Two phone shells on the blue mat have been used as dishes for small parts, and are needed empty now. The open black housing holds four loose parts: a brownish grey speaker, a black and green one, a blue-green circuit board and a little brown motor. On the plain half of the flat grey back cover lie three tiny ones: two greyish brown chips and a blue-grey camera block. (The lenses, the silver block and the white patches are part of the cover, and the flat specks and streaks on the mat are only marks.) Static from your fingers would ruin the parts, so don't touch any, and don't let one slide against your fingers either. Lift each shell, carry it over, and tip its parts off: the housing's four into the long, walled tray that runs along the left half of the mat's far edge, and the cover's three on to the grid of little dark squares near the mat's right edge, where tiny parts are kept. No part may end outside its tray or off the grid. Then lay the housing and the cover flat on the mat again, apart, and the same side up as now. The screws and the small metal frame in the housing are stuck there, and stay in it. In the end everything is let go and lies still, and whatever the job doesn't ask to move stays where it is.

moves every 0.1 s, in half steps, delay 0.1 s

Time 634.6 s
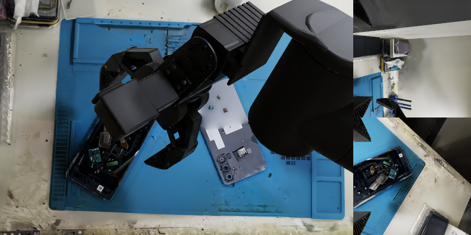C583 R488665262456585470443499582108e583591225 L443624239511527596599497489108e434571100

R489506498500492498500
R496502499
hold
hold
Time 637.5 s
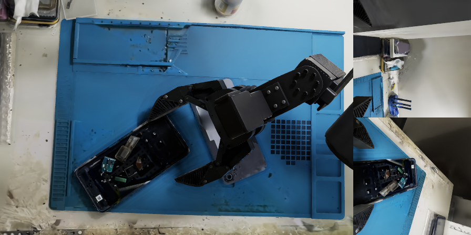C583 R502676255426558466458500591092e590599213 L443624239511527596599497489108e434571100

R504502497
hold
hold
hold
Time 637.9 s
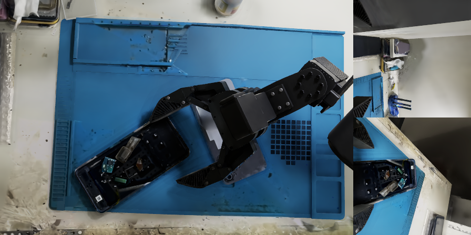C583 R502676254425557466458500591092e590599213 L443624239511527596599497489108e434571100

hold
R500498502500498500495
R501500504500496500495
R501500508500490500495
R502500510500484500500
R502500514502484500500
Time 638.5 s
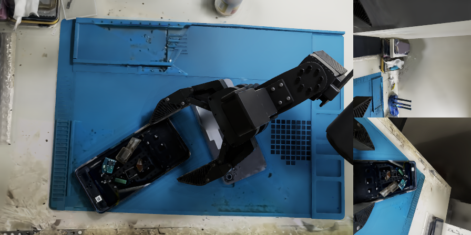C583 R503676255428557459451500587087e585599216 L443624239511527596599497489108e434571100

R502502512502484498500
R504502510502488498500
R499500508502492500500
R503502504500496498463
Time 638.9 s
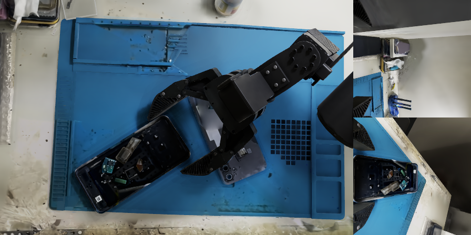C583 R503676257431557455445499583087e579599219 L443624239511527596599497489108e434571100

R500502500500498498463
R500500500500498500470
R500504498500500500477
R500504498500500498477
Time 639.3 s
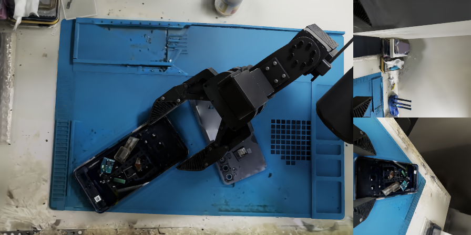C583 R503675257432557454444499583073e578599220 L443624239511527596599497489108e434571100

R502504498500500498477
R504494497
R504484497
R500474500
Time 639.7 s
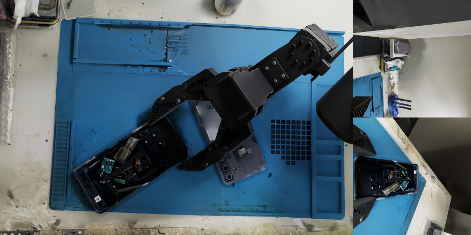C583 R504674257433558454444501583073e580598220 L443624239511527596599497489108e434571100

R496472501
R496480503
R498490502
R498494502
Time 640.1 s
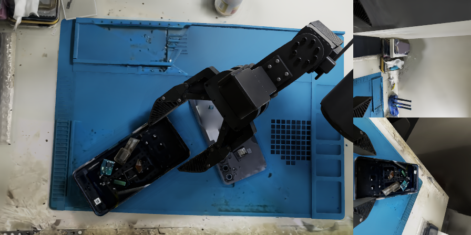C583 R503672256433558454444500583073e583597219 L443624239511527596599497489108e434571100

R498496502
R498496502
R498496502
R498496502
hold
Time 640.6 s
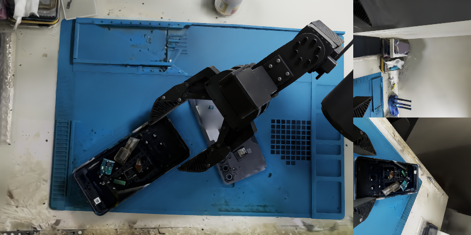C583 R503671257432558454444500583073e583597219 L443624239511527596599497489108e434571100

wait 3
R500500514502502500490
R502498526504506501490
R502496550508510501490
R503496568510512500490
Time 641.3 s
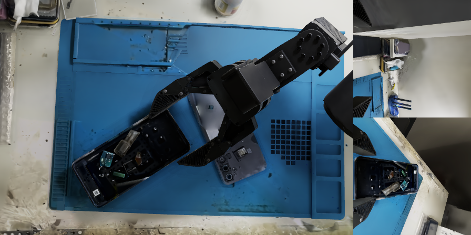C583 R504671262430558459448498585073e582597220 L443624239511527596599497489108e434571100

R501496559508510501490
R501496559510512500490
R503496568512514500490
R503492556510512500490
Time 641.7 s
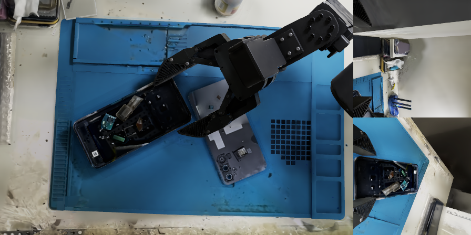C583 R505671275427561470456491589073e579596223 L443624239511527596599497489108e434571100

R501490546512510502490
R503492546518512501490
R507490541523512502490
R506488527521510503490
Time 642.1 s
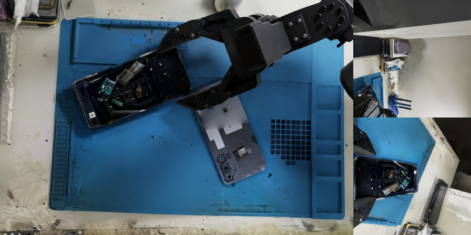C583 R505668285423562484465479591073e581595223 L443624239511527596599497489108e434571100

R505492519521510503490
R505490519521510505490
R505492517521510503490
R505492519523510502490
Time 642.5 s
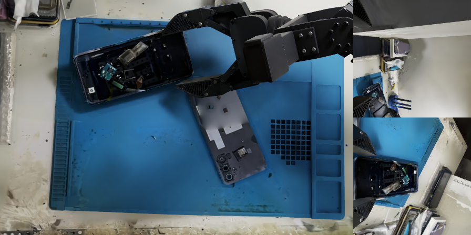C583 R506666290421561501473464589073e588595219 L443624239511527596599497489108e434571100

R503490518525506502490
R503490516527506502490
R500488514531504501490
R502490512530504499490
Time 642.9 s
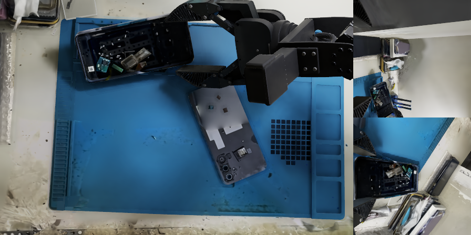C583 R506664295421558518478445581073e593595215 L443624239511527596599497489108e434571100

R500490512528504500490
R498490512530504499490
R500492512531504501490
R500492510531504501490
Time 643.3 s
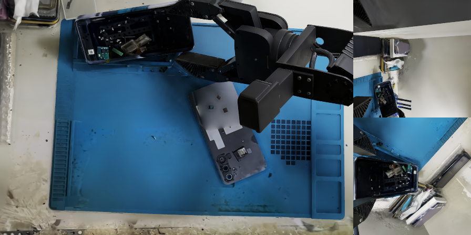C583 R506661299422551536481426565073e597596211 L443624239511527596599497489108e434571100

R499494508530502499490
R497494505530502499490
R499494504532502499490
R498496500534500499490
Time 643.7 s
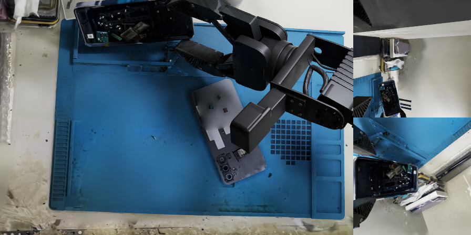C583 R506659301423541549482412545073e598597208 L443624239511527596599497489108e434571100

R498498498534498497490
R495502497532498497490
R495502497532498497490
R493504495534498497490
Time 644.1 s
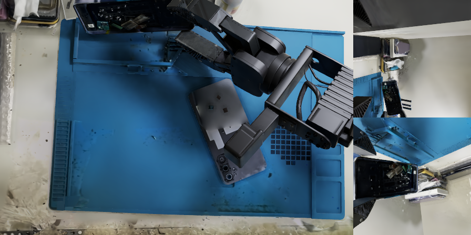C583 R506657302423528557480404520073e598598205 L443624239511527596599497489108e434571100

R493504491534496499490
R494506489532494497490
R496506490532494495490
R494504491532492495490
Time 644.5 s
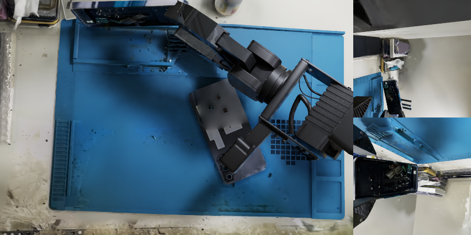C583 R505656301421516560478402497073e596600205 L443624239511527596599497489108e434571100

R492504489527492492490
R493500491527494490490
R493490493527492490490
R490492489522490486490
